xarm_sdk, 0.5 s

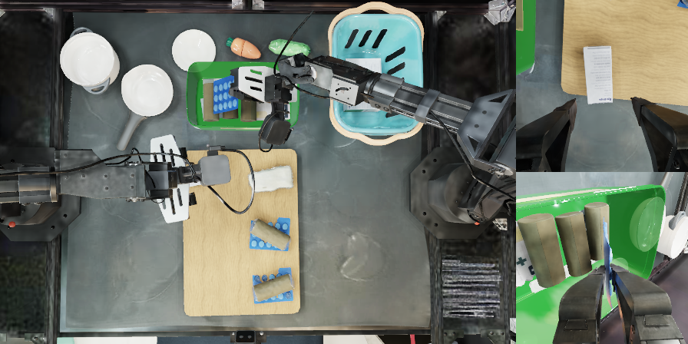R 209 25 95, 0 66 -75, 0 75 66, 3. L 31 116 115, 3 -20 -98, -98 -18 1, 56. Camera 16 -9 868, 4 -2 -100, 0 -100 2
right.set_servo_cartesian([208.7, 24.6, 95.0, 138.6, 0.3, -179.9])
right.set_gripper_position(45)
left.set_servo_cartesian([30.8, 116.2, 114.7, 179.5, -11.4, -79.3])
left.set_gripper_position(759)

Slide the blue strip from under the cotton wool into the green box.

right.set_servo_cartesian([208.4, 24.8, 99.5, 138.2, 0.5, -179.9])
right.set_gripper_position(0)
left.set_gripper_position(753)
